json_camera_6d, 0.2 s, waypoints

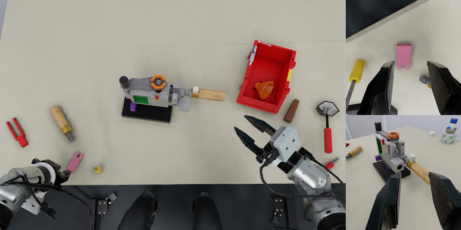R 152 21 655, -73 -62 29, 68 -71 19, 31. L -280 138 767, 9 2 100, -89 -45 9, 37. Camera 823, 0 -26 -97
{"right": {"position": [0.152, 0.021, 0.655], "rotation": [-0.088, -0.341, -0.936, 0.680, -0.707, 0.194], "gripper": 0.031}, "left": {"position": [-0.280, 0.138, 0.767], "rotation": [-0.447, 0.894, 0.019, -0.890, -0.447, 0.086], "gripper": 0.037}}

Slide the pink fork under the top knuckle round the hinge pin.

{"right": {"position": [0.152, 0.021, 0.655], "rotation": [-0.088, -0.339, -0.937, 0.679, -0.709, 0.193], "gripper": 0.031}, "left": {"position": [-0.275, 0.138, 0.765], "rotation": [-0.441, 0.897, 0.029, -0.890, -0.441, 0.113], "gripper": 0.037}}
